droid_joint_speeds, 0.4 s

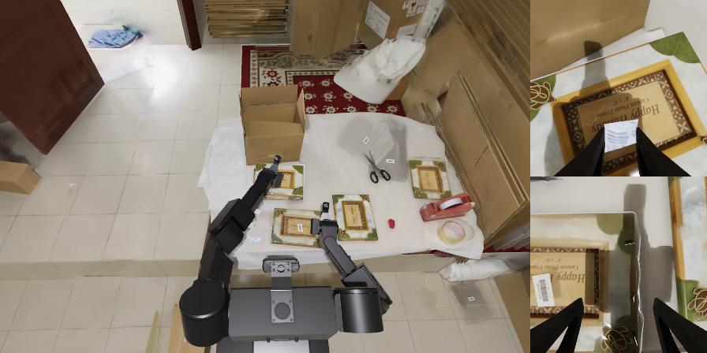R joints -15 25 31 -104 -18 -39 80, 423 -221 67, 44 -5 -90, -10 -100 0, 65. L joints 58 3 -53 35 42 5 -43, 676 -24 99, 57 -28 -77, -43 -90 1, 27. Camera -151 50 1344, 55 -1 -83, -2 -100 0

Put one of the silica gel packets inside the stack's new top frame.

[-0.10, 0.10, 0.16, -0.06, -0.07, -0.17, 0.05, 0.34, 0.02, -0.01, -0.12, 0.01, 0.10, 0.02, 0.02, 0.79]
